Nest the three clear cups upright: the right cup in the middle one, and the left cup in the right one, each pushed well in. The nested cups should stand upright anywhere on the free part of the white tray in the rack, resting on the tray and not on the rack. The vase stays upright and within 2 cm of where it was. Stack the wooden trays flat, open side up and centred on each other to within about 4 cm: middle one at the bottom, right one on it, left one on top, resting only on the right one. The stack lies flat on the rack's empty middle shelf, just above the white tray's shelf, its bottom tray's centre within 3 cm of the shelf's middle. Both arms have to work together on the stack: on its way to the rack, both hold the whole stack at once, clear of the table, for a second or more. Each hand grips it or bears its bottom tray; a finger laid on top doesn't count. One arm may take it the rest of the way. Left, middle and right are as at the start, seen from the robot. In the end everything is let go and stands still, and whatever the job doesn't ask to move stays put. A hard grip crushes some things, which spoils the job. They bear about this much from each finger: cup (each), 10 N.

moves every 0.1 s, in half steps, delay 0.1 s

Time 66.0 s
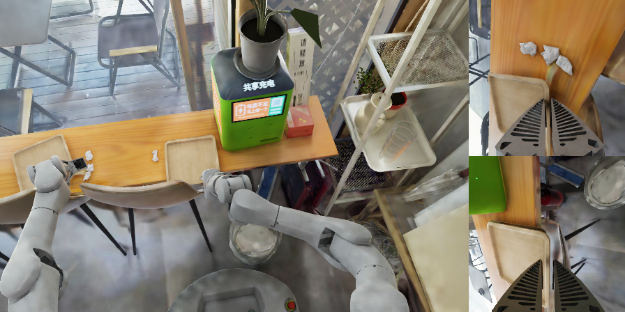C562 R474789379466584542513549414019e569715294 L345786382465587535541548422008e396676278

L489452502
L491466503
L493480503
L493488503
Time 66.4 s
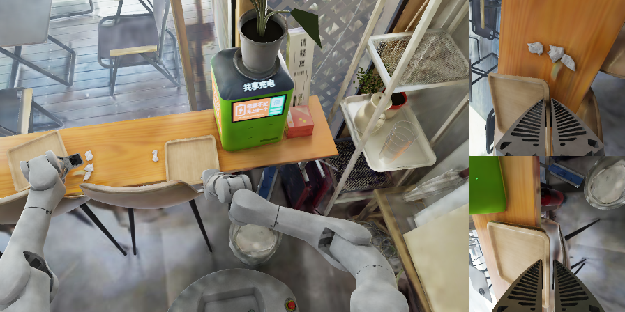C562 R474789379466584542513549414019e569715294 L345780382465587535541548422008e393674276

L493492503
L493492503
L495494503
L495494503
L496496501
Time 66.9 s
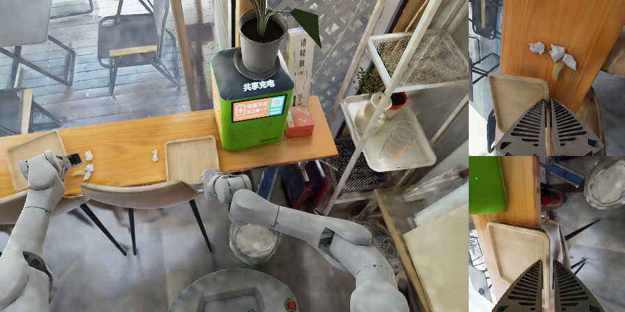C562 R474789379466584542513549414019e569715294 L344779383465587535541548423008e393674276

L498496502
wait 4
R502488498 L511496504
R505476497 L521492508
R528462493508500499505 L549484521500504500493
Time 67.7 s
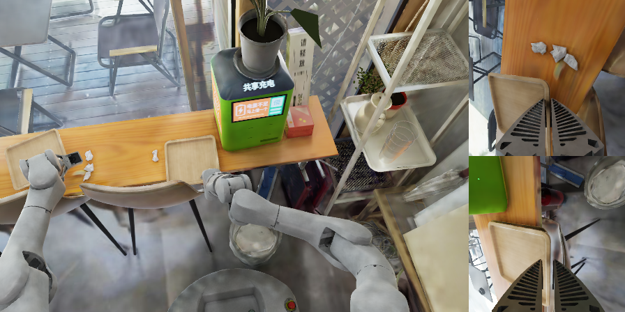C562 R474787378466584542513549413019e572715294 L345778383464586535541549423008e393674276

R550452491519502497505 L574478531500506500493
R577472489529502497510 L597476537500508498493
R589490489535502498508 L605476537502508498493
R598508483535504496512 L612484532502510500493
